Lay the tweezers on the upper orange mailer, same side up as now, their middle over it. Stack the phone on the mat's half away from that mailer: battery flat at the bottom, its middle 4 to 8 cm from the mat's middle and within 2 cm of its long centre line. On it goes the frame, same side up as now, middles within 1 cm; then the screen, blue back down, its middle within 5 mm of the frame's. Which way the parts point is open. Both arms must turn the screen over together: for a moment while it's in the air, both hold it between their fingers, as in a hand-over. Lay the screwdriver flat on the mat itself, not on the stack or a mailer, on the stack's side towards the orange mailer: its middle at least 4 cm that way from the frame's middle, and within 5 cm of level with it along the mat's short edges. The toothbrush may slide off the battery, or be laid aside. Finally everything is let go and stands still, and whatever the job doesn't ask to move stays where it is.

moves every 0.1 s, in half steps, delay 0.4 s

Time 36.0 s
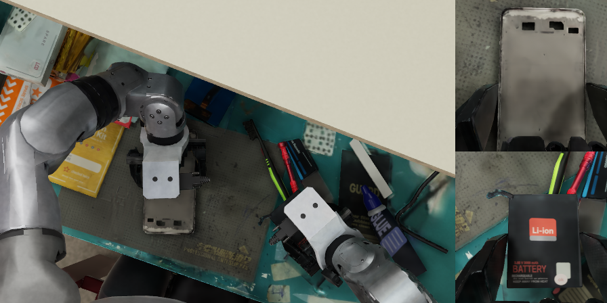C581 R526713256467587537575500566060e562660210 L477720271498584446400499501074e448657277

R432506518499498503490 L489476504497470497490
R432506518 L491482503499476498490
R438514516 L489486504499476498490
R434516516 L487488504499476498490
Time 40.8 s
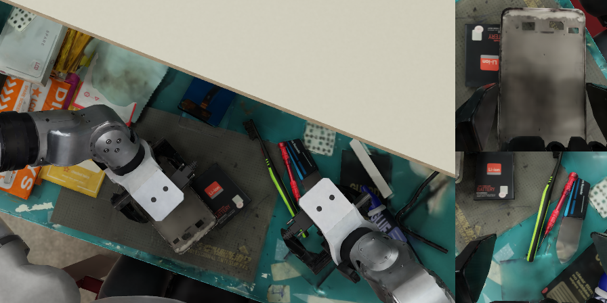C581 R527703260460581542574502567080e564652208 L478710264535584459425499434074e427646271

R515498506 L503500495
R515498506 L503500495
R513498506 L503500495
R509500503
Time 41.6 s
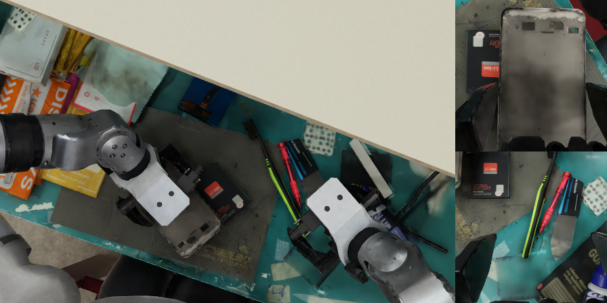C581 R529702260461581543575501566080e565651207 L479710263535584459425500434074e428646271

hold
L511504503
L523506505
L544514511
L561520518
L568522520
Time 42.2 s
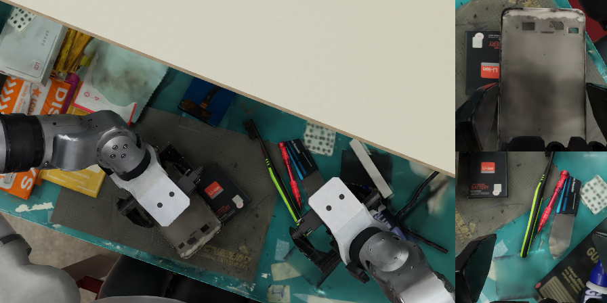C581 R529702261461581543575501566080e565651207 L481711262535584458424499435074e430648273

L563522525503494501490
L544520524503494501490
L526518521503494501490
L509514516
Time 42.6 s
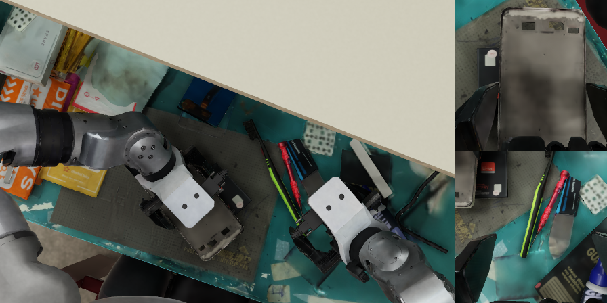C581 R529702261461581543575501566080e565651207 L490714262534583457423499436074e436651275

L505510509
L502508506
L501508504
L501506504
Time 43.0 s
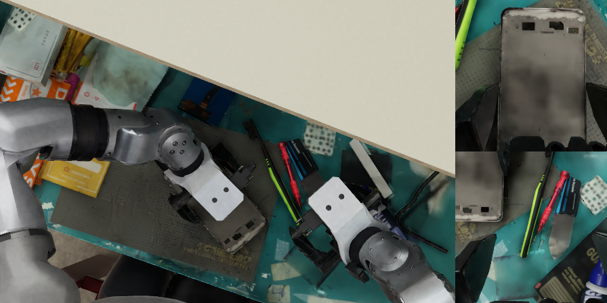C581 R529702261461581543575501566080e565651207 L496717265534584458425498434074e442654277

L501504504
L501504504
L499504504
L499502504502502499514
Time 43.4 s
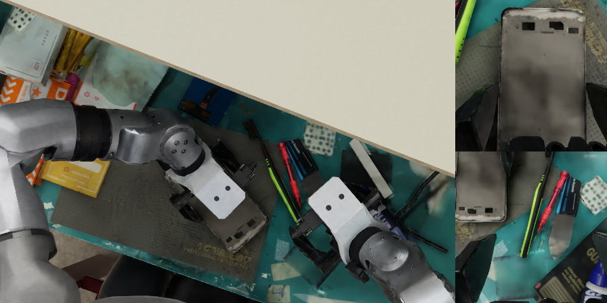C581 R529702261461581543575501566080e565651207 L496718265535584458425498434074e443655277

L499500503502502499508
L499500503502500499506
hold
hold
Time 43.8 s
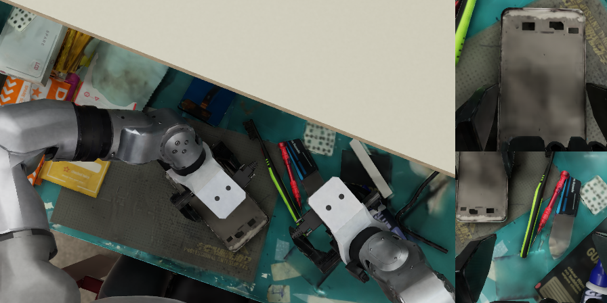C581 R529702261461581543575501566080e565651207 L496719265535584458425498434075e443656277

hold
L500496500
L500492500
L503478501
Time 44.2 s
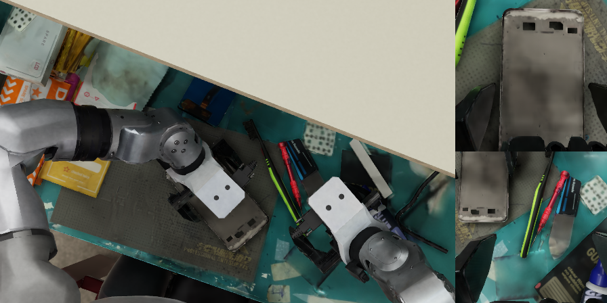C581 R529702261461581543575501566080e565651207 L496719265535584459425499434081e443655277

L503466501
L504462507499490498500
L504466511499482496500e477492493
L505478522499470498500e477498493
L507484527499462498500
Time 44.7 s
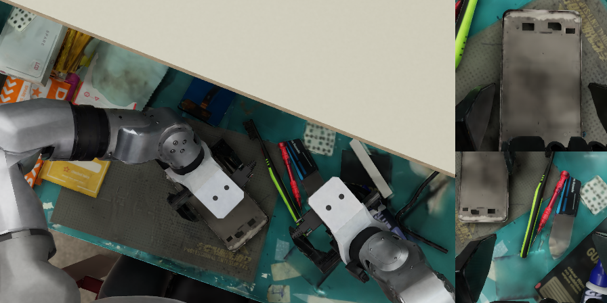C581 R529702261461581543575501566080e565651207 L496716266535585460425500434081e442654277

L507490534498458501500
L502492533497456503500
L503494535496454501500
L501494534498454501500
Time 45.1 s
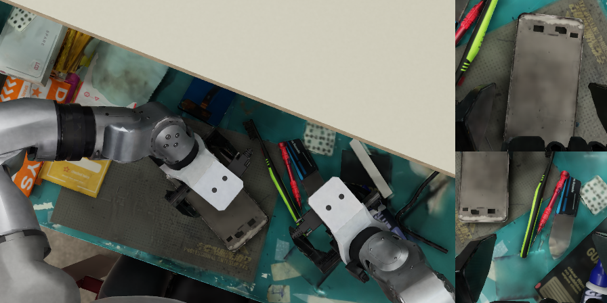C581 R529702261461581543575501566080e565651207 L496712269541585466436500423081e439653276

L503494535499454498500
L503492535501454496500
L503494535499454496500
L501492535499456498500
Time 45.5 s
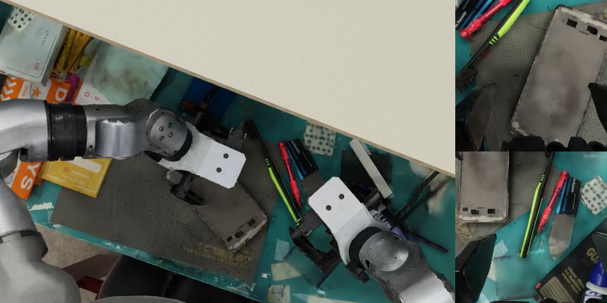C581 R529702261461581543575501566080e565651207 L496711275548585478459499409081e436652275

L502492537499456498500
L502494537499454498500e495520491
L502494537499454498500e495524491
L501492542501454497500
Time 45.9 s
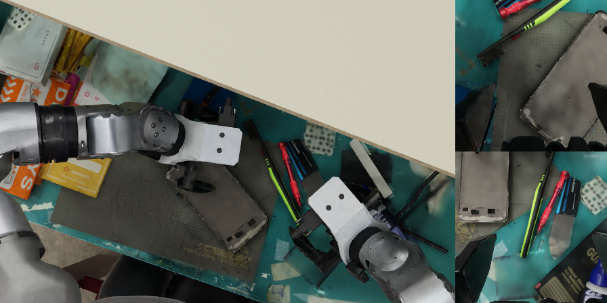C581 R529702261461581543575501566080e565651207 L496711282554584494489500401081e435654274

L502490544503454497500
L501494542501454496500
L501496540499454496500
L501496540499452498500
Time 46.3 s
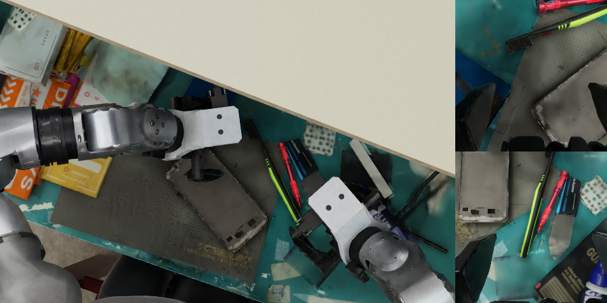C581 R529702261461581543575501566080e565651207 L496711287554584507513500401081e434657273

L500498538499452498500
L500500538499454498500
L498504539499454498500
L498506539499454496500
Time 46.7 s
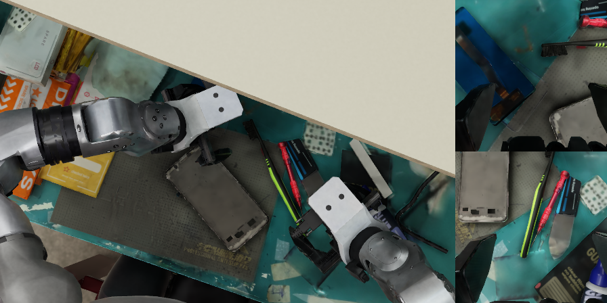C581 R529702261461581543575501566080e565651207 L497710294551583523540501408081e435659273

L497508537499454496500
L499508534499458498500
L500504525499468498500e518526492
L498504520499474498500e516526491
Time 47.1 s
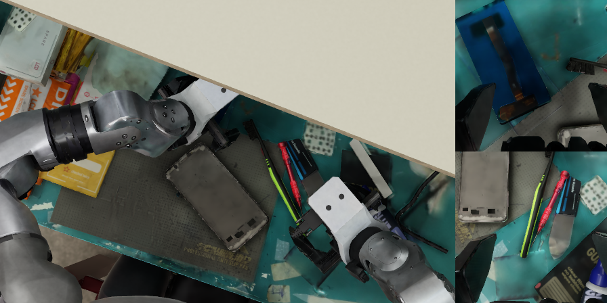C581 R529702261461581543575501566080e565651207 L497712300543583536563501422081e438663272

L496504520500476500500
L497502524503478501500
L498504520502478499500
L500502513501486497500
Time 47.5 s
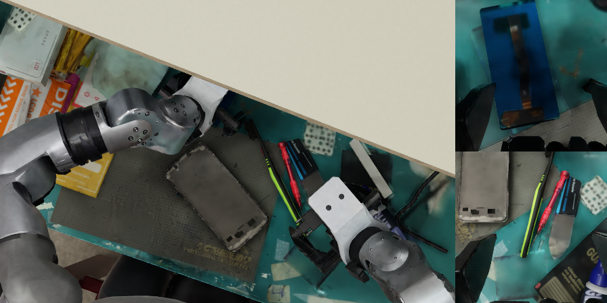C581 R529702261461581543575501566080e565651207 L497714303536583542578499437081e441667271

L501502510499486498500
L501504510499484498500
L503502508499488498500
L501500504499494498500
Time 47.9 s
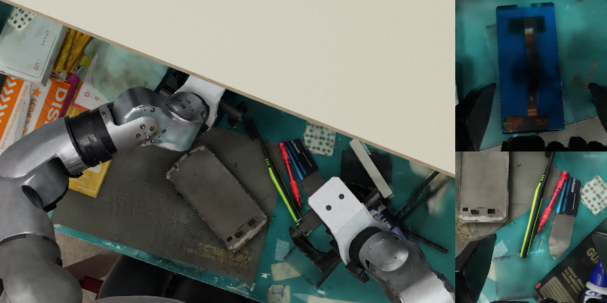C581 R529702261461581543575501566080e565651207 L496715307529583548585500447081e444670270

Le504508494
L504498499
L501496504
L500496506
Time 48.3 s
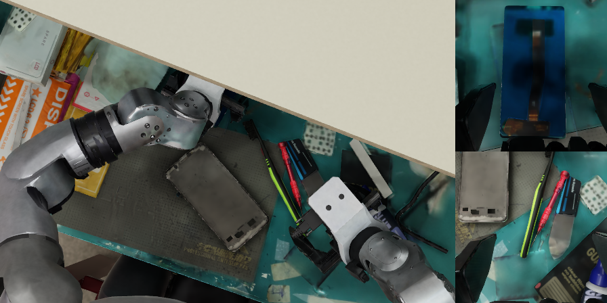C581 R529702261461581543575501566080e565651207 L496715308526583549588500452081e445671270

L503496501
hold
hold
hold
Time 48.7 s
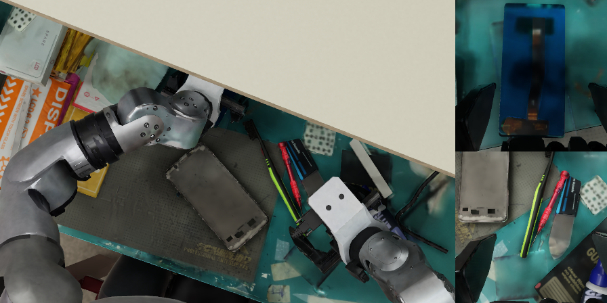C581 R529702261461581543575501566080e565651207 L496715308526583549588499453081e445671270

hold
hold
hold
hold
